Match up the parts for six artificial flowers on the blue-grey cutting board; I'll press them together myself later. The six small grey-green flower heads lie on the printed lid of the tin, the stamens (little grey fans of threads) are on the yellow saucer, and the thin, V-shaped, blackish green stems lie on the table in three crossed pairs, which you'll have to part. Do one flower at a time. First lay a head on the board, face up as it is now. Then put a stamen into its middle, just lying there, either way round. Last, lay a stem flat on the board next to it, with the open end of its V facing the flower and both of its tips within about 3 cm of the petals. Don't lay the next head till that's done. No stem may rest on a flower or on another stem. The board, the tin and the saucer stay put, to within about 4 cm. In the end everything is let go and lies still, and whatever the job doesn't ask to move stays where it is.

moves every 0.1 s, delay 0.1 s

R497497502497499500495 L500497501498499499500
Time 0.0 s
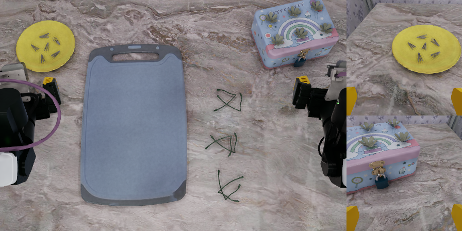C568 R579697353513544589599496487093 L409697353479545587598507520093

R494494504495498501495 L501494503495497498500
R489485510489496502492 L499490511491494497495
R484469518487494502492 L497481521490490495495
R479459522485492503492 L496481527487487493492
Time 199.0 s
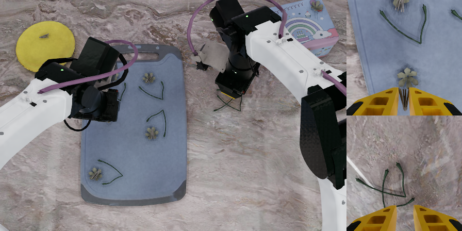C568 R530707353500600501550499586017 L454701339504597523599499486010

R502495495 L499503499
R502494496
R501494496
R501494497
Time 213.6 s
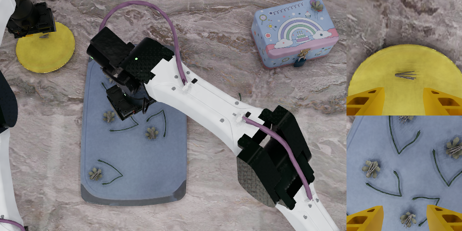C568 R475693341482597517584506555043 L409706393496598522598499520038

R554501518498510494500
R536510508496505494500
R533506510498504496500
R534498514500505498500
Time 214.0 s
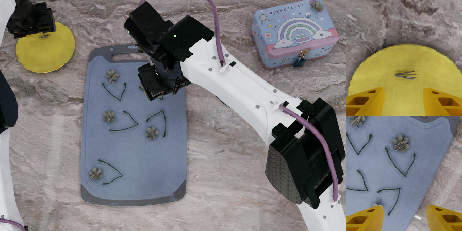C568 R490690348486597519590504544043 L409706393496598522598499520038

R540494519501506499500
R531492519502504500500
R530493520503504500500
R530495519503503500500
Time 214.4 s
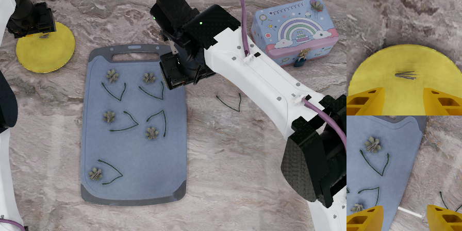C568 R501688352488597520593504536043 L409706393496598522598499520038

R535496520502504499500
R529496518502503499500
R530495520503503499500
R531495519503503499500
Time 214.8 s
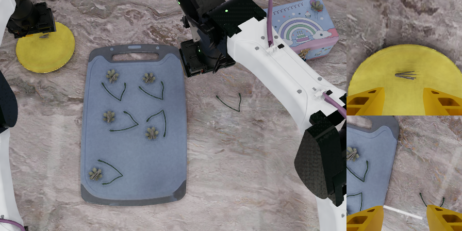C568 R511686358489597523595503530043 L409706393496598522598499520038

R537494522503504500500
R531495518502503500500
R531495519502503499500
R529495518502503499500
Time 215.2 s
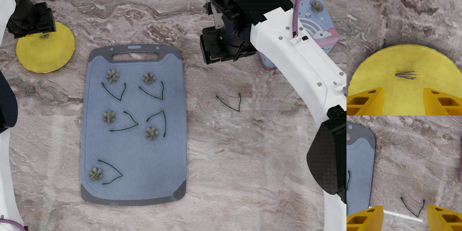C568 R522683364491596527597503523043 L409706393496598522598499520038

R533493521503503500500
R528493519503503500500
R530491522504503500500
R529490524504503500500
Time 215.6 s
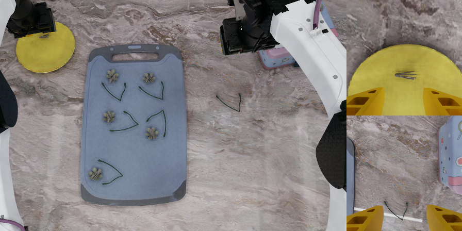C568 R532683368493596527599502517043 L409706393496598522598499520038

R533488528505504500500
R527491524504503500500
R529500522503503500500
R530506522501502499500
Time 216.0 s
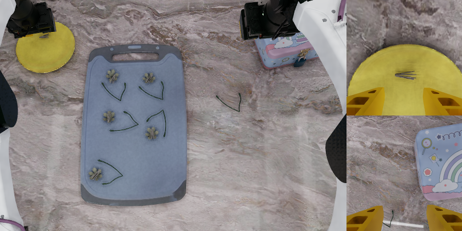C568 R542679374494594533599502510043 L409706393496598522598499520038

R535507527502503499500
R528508525502503500500
R528514526501503500500
R528520528499503499500
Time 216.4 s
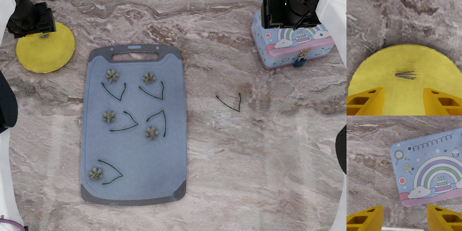C568 R552676378497593537600502504043 L409706393496598522598499520038

R533520532500503499500
R527519527
R529520524499503500500
R530520527500503500500
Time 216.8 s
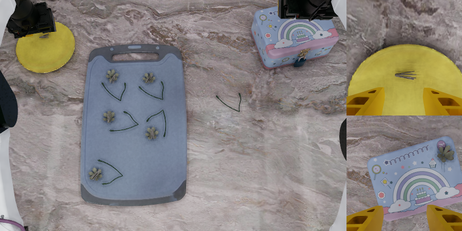C568 R562677384500592539600501497043 L409706393496598522598499520038

R534521530500504500500
R529522525
R523527522498502500500
R516531518498501500500
